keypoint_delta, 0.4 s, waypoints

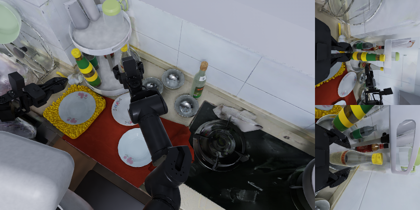R -143 859 625, -26 41 88, 96 0 28, 77. L -392 823 512, 59 37 72, 77 0 -63, 0. Camera 974, 0 90 43, 100 0 0

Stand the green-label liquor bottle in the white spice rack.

R513491461498505498507503499 L500500500500500500500500500
